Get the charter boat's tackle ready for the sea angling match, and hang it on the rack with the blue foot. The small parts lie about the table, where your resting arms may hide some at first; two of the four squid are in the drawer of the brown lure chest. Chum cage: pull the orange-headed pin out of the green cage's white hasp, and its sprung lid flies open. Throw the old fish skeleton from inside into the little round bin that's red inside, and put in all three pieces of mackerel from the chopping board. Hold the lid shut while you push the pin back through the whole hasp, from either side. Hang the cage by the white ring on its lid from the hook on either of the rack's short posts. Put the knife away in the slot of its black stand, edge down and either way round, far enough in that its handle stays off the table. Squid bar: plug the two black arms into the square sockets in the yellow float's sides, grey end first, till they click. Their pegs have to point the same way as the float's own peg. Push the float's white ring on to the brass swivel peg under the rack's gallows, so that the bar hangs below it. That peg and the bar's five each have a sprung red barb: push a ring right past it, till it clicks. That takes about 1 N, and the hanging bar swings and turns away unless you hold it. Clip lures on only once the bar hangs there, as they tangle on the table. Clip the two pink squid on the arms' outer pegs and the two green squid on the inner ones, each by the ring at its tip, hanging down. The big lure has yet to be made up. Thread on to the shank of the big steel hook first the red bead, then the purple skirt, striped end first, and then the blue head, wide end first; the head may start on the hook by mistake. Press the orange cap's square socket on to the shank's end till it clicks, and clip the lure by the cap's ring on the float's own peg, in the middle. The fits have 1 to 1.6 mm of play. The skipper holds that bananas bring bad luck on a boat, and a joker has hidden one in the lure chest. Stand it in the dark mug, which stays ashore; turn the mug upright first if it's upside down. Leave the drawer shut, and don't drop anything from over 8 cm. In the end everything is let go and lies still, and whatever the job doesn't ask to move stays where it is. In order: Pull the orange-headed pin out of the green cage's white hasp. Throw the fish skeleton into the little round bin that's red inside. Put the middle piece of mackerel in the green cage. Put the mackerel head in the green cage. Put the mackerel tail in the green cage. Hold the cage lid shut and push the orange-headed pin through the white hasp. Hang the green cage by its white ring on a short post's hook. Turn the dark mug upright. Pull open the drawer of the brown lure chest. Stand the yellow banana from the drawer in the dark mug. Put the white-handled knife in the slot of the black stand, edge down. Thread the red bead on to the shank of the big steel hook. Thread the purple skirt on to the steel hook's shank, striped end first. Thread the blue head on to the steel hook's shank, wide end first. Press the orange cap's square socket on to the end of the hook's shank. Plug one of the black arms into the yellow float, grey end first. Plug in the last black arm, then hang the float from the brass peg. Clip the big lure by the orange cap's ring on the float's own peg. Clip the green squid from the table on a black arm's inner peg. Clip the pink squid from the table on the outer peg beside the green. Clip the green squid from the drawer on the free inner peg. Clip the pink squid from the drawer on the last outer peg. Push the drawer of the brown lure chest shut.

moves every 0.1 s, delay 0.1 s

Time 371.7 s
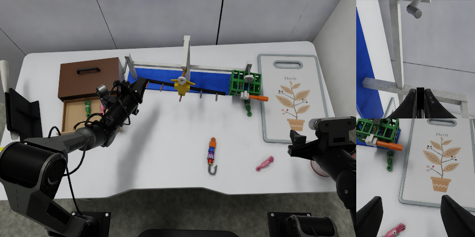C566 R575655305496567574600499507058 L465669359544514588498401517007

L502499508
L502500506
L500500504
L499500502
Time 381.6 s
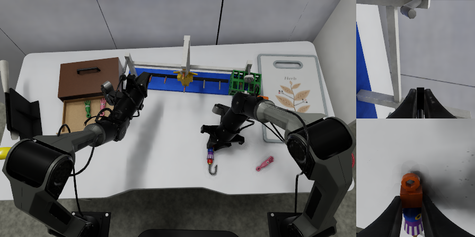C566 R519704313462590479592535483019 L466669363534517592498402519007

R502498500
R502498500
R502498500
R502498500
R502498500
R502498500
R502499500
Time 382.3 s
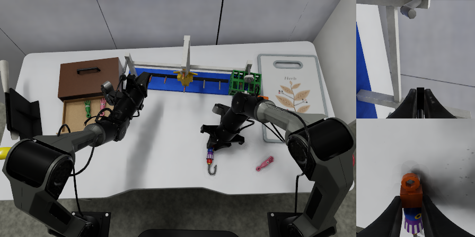C566 R520704313462590479592535483019 L466669363534517592498402519007

hold
hold
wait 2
R500491501
R500482501
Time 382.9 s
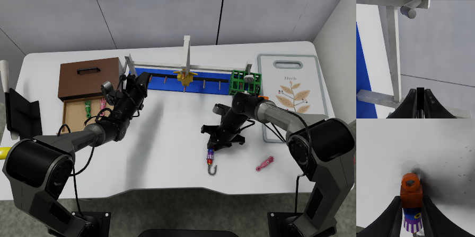C566 R520703313463590480592534483019 L466669363534517592498402519007

R501464498505502499490
R501449496510503498490
R499439493516505499490
R497437490519506499490
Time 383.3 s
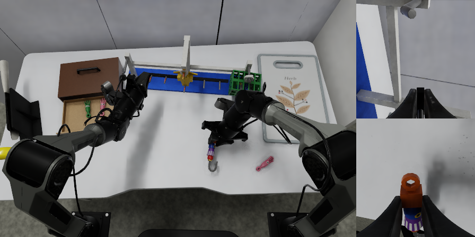C566 R520688312463593492592535484019 L466669363534517592498402519007

R481448490517502507490
R466459493515497514490
R450468499514494522490
R440470502514492528490
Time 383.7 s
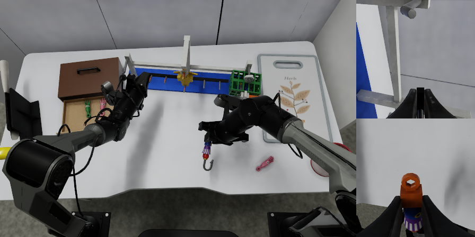C566 R512674309453588508588547493019 L466669363534517592498402519007

R439470510518496528490
R442469517522500527490
R456476526525508518490
R469484533526515511490
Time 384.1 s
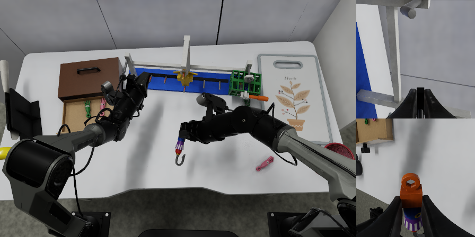C566 R493666312430568524571570508019 L466669363534517592498402519007

R484489535526520505490
R493491534526522502490
R500488529526523501490
R504485526526523501490
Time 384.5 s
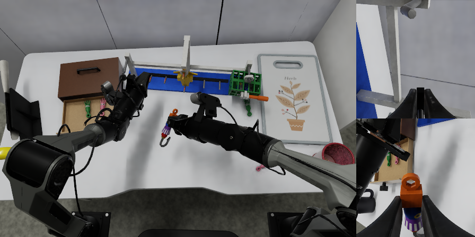C566 R489662321436553556570570514019 L466669363534517592498402519007

R517490521523524495490
R529497517520525490490
R537512512512525482490
R539524509507524477490
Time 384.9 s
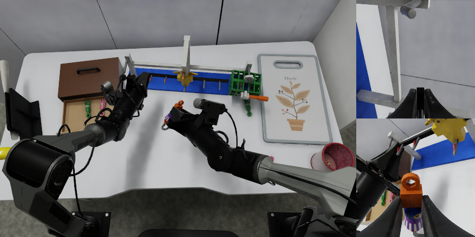C566 R494660325454541579577563512018 L466669363534517592498402519007

R521534515506523475490
R503540522508523476490
R485537531511521480490
R477533534513520483490
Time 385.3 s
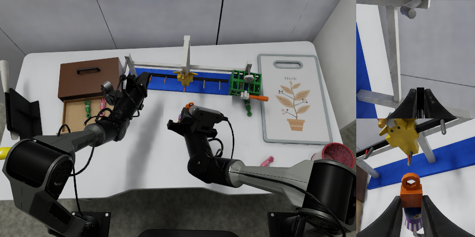C566 R498674331491541591592538492018 L466669363534517592498402519007

R484521531510514489490
R494510527506508494490
R501502517503504497490
R503498511502503498490
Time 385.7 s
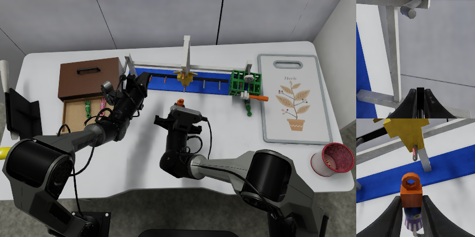C566 R493680339503534594594531485018 L466669363534517592498402519007

R502498507502502498490
R502499505
R502499504
R502499504
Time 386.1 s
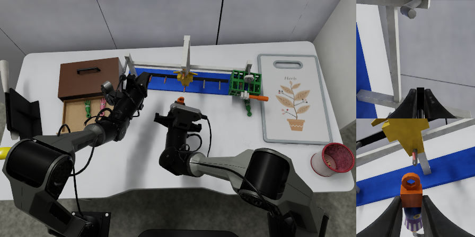C566 R493680340504534594594531485018 L466669363534517592498402519007

R502499504
R502499504
R502499504
R502499504
R501499503
hold
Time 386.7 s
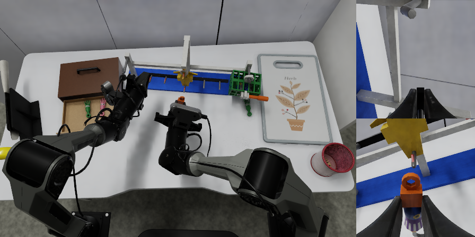C566 R493680341505533594594530484018 L466669363534517592498402519007

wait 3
R501502504
R502503507
R502503509
R501502509
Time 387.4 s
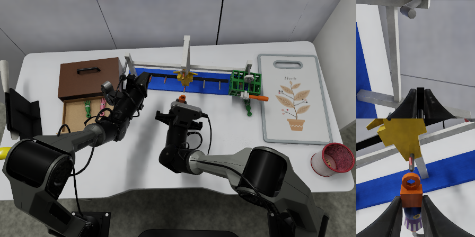C566 R494680342507532594594529483018 L466669363534517592498402519007

R499501506
R497502502
R496502500
R495503499498498501490
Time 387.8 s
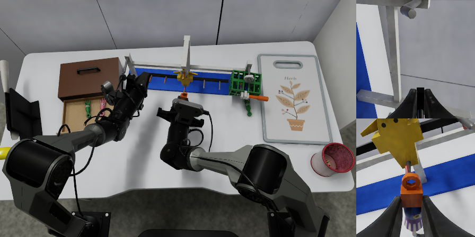C566 R495680344507532595594529483018 L466669363534517592498402519007

R495503499498498501490
R496503499
R496503499
R496503499
R497503499
R497503499
R497503499
R497503499
R497503499
R497502499
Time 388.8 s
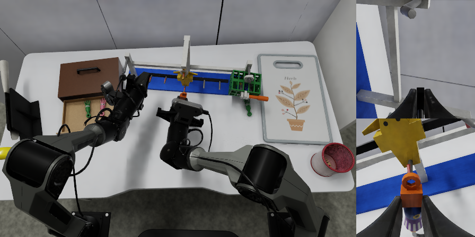C566 R494680344506533594594529484018 L466669363534517592498402519007

R498501499
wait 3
R500500501
R500500502
R500500504
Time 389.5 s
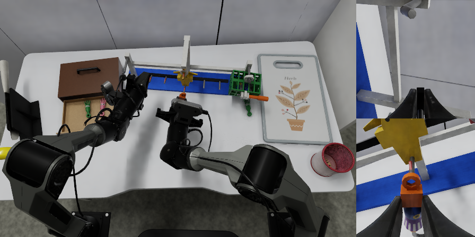C566 R494681344505533594594529484018 L466669363534517592498402519007

R501499505
R501500506
R501500507
R501500508
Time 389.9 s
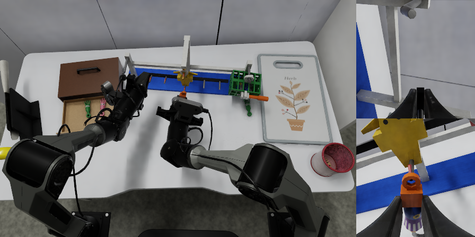C566 R494681346506534594594530483018 L466669363534517592498402519007

R501501509
R501501509
R501501510
R501501508
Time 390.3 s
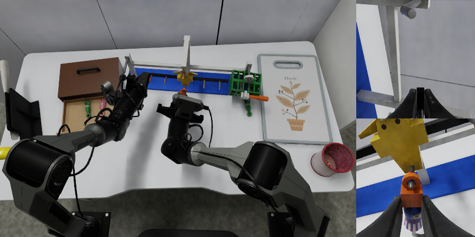C566 R495681348506534594594530484018 L466669363534517593498402519007

R502501509
R502501509
R502502509
R502502509
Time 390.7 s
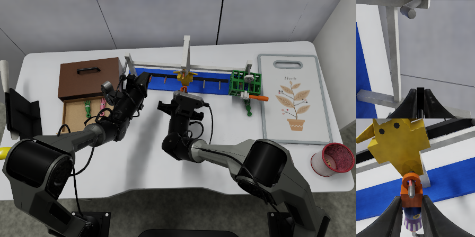C566 R495681351506534594594530484018 L466669363534517593498402519007

R501502509
R501501508
R501501508
R501501510
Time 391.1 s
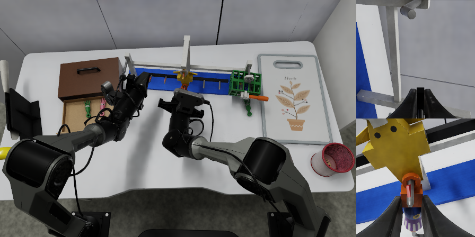C566 R495681352506534594594530484018 L466669363534517593498402519007

R500500500
R500500500
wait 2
R500500500500500500514
R500500499500500500512
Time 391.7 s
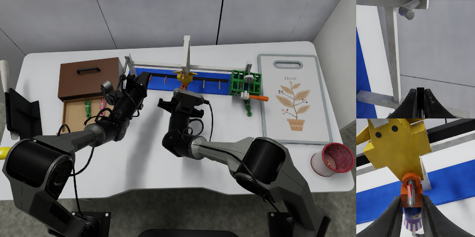C566 R495681352506534594594530484020 L466669364534517593499402519007

R500500499500500500509
hold
R499500493
R497501487
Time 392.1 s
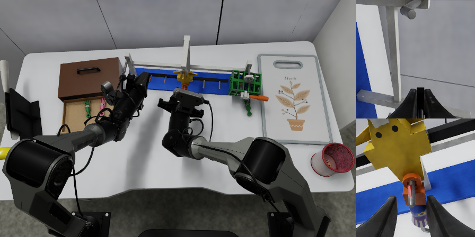C566 R495681352506534594594530484029 L466669363534517593498402519007

R499502479
R501503472499500500500
R517506474497499498500
R532509480495498497500
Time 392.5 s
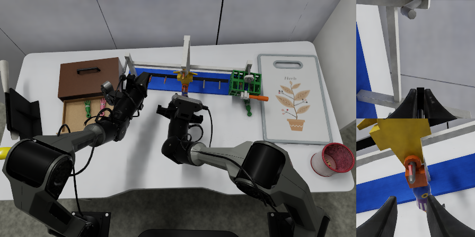C566 R495683345504535593595528486029 L466669363534517593498402519007

R549512487493496494500
R557515493491493493500
R562517496490492492500
R563518496489491493500
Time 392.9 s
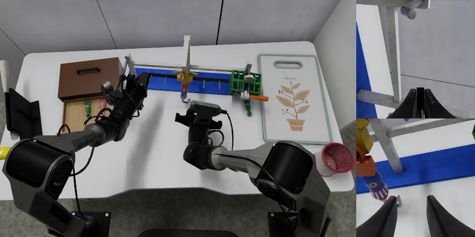C566 R514687342502544590598518489029 L466669363534517593498402519007

R562518496489491492500
R562518495489491492500
R562518495489491492500
R562518494488491492500
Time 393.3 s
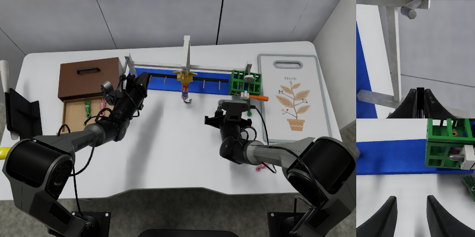C566 R536692341498555584600506498029 L466669363534517593498402519007

R553515494490492493500
R544513494491493494500
R531510495494495496500
R522507495495496498500
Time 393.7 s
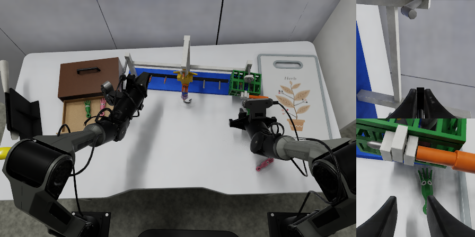C566 R552697340496563577600499506029 L466669363534518593498402519007

R512504495497498499500
R505502496
R502501497
R502501497
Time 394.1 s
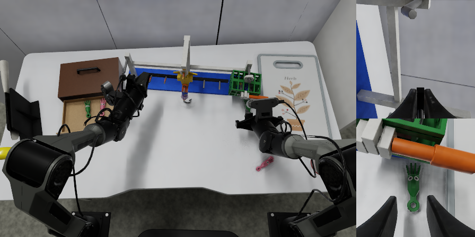C566 R555697340495565576600498508029 L466669363534518592498402519007

R502501497
R502501497
R502501497
R502501497
R502501497
R501501497
R502501497
R501501497
R501500498
R501500498
R501500498
R501500498
R501500498
R501500498
R501501498
R501500498
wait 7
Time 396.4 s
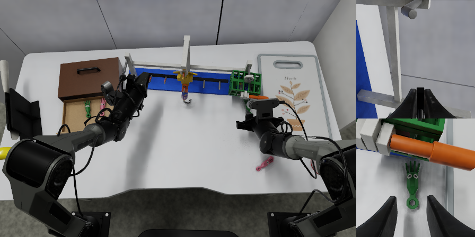C566 R555697339495565576600498508029 L466669363534518592498402519007

hold
R500505505
R500510511
R499516518500501501500
R498518525
R498515525
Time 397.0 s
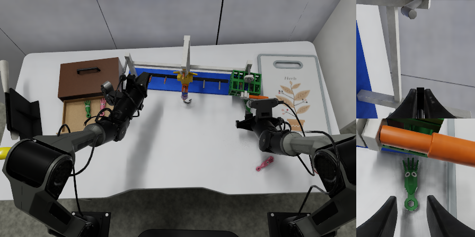C566 R555702341496567574600499506029 L466669363534518592498402519007

R498512523
R498508519
R498506517
R498503512
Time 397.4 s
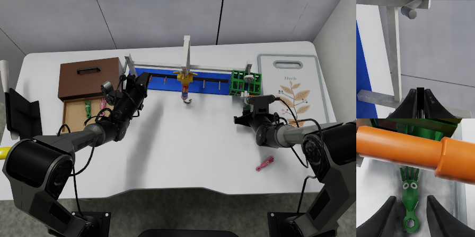C566 R555707347496567574600500506029 L466669363534518592498402519007

R498500509
R498499507503500500470
R499499507503500500470
R499499507502500499485
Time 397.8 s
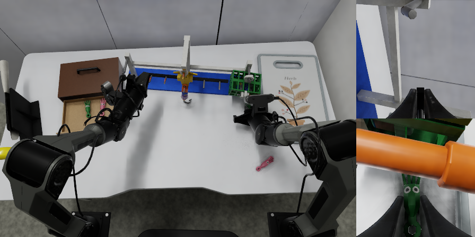C566 R555707348496567574600500505015 L466669363534518592498402519007

R498499506502499499486
R498499506502499499486
R498499505
R499499505
R499496505
R499492505
R499493505
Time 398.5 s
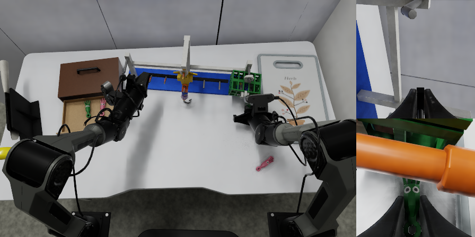C566 R555707348496567574600500506015 L466669363534518592498402519007

R498494505
R498495505
R498495505
R498496505
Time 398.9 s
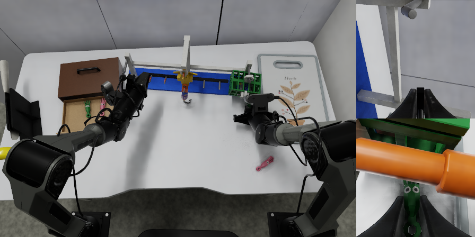C566 R555706348496567574600500506015 L466669363534518592498402519007

R498496505
R498496505
R498496505
R498496505
R498496504
R498497503
R499499502
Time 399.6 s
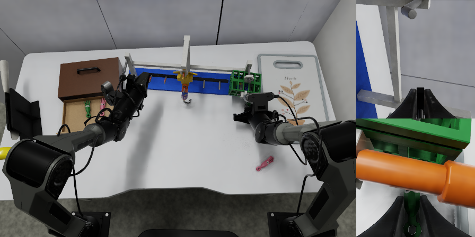C566 R555705349496566575600499506014 L466669363534518592498402519007

hold
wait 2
R500494494
R500489488
R502489469
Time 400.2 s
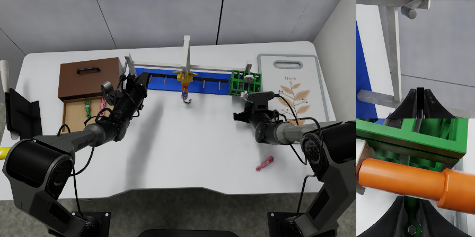C566 R555703349496565576600500506014 L466669363534518593498402519007

R502493453498501500490
R503498439498502500490
R504499436
R500501444501505500490
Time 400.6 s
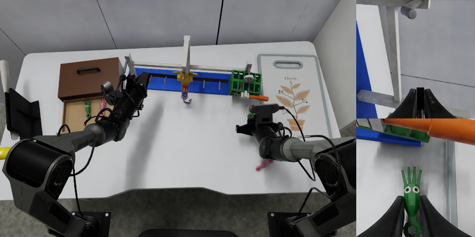C566 R555701331496567574600499506015 L466669363534518593498402519007

R495502453501507501490
R492509476502508501490
R491516494502508501490
R495518502501505500490
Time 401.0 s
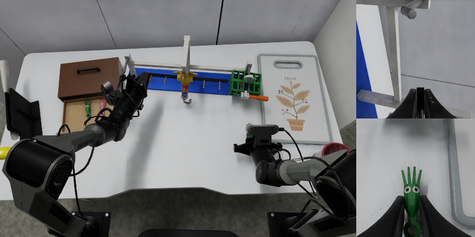C566 R552703320501566575600500499015 L466669363534518593498402519007

R498514503501503500490
R500508502
R499504501
R498501501501499500514
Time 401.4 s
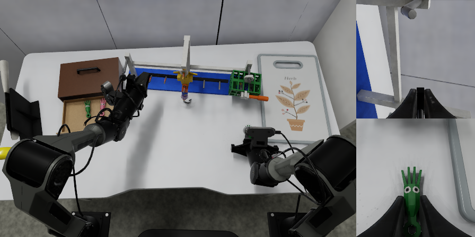C566 R552707321504566575600500495015 L466669363534518593498402519007

R498501501501499500513
R498501500501499499509
hold
hold
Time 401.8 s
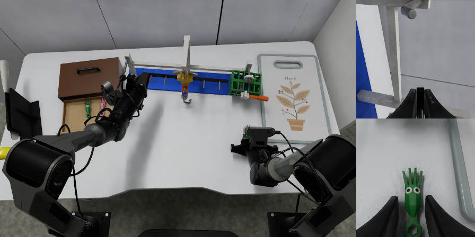C566 R552707321503566575600500496026 L466669363534518593498402519007

hold
hold
hold
hold
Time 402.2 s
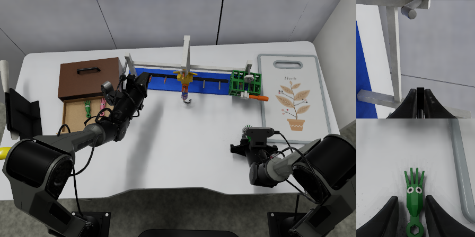C566 R551707321503566575600499497026 L466669363534518593498402519007

hold
hold
hold
R501493496
R501486493
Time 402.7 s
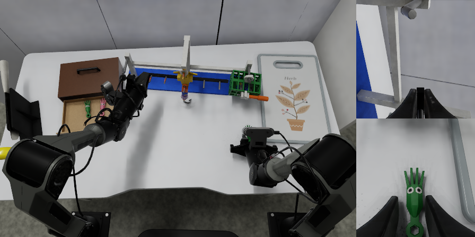C566 R551707321503565576600499497026 L466669363534518593498402519007

R497478489499499502500
R494476484498497503500
R477482487497493510500
R463488492496489516500
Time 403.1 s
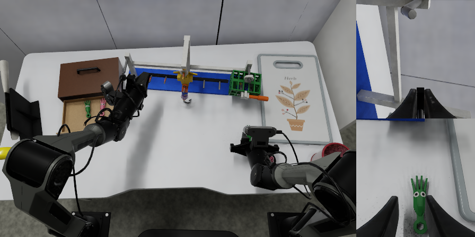C566 R549698319499564577600504498026 L466669363534518593498402519007

R451494494492486521500
R443495495490484523500
R454500493483486517500
R469504492478488509500
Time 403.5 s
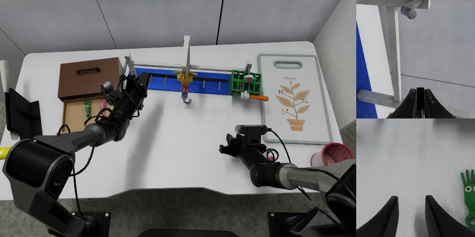C566 R532697318472568568595529510026 L466669363534518593498402519007

R488504490474490500500
R501503489472491495500
R514498488472492491500
R521494486473492490500
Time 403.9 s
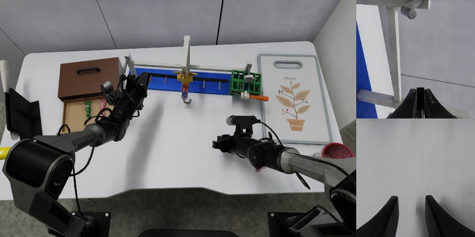C566 R530698316468585543595531510026 L466669363534518593498402519007

R538492492479499484500
R553492499486504478500
R555492506493509477500
R551491509498509479500
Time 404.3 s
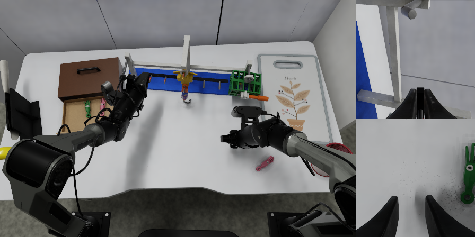C566 R541696316485595526599514503026 L466669363534518593498402519007

R539491508501508485500
R530492507502506489500
R519493504501504493500
R512494502500502496500
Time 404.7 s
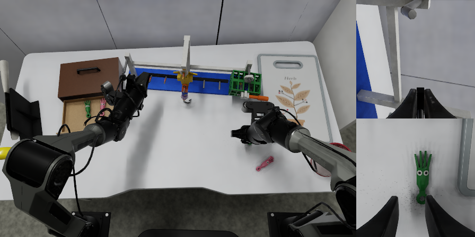C566 R550695318499596528600502497026 L466669363534518593498402519007

R509495500500501497500
R508496499
R507496499
R507496498
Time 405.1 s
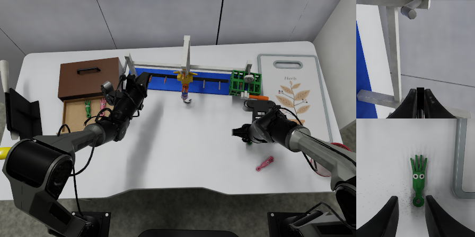C566 R550694319500596528600501497026 L466669363534518593498402519007

R507496498
R507496498
R507497498
R507497498
R506497499
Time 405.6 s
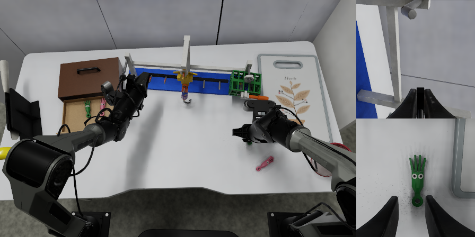C566 R551694319500596528600501497026 L466669363534518593498402519007

R505498499
R505498499
R505498499
R504498499
R504498499
R504498499
R504498499
R504498499
R504498499
R503498500
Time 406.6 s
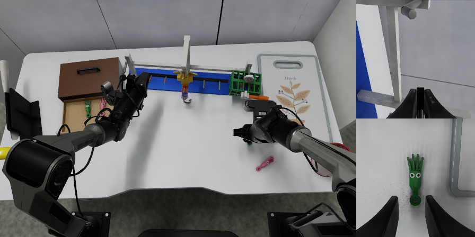C566 R551694318501596528600500497026 L466669363534517593498402519007

R502499500
hold
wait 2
R501509503
R501518506
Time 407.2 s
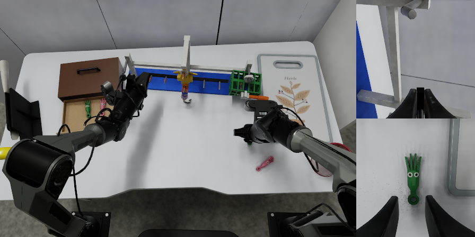C566 R552694318502596528600499496026 L466669363534517593498402519007

R502528508
R501534509
R500530507
R499524505
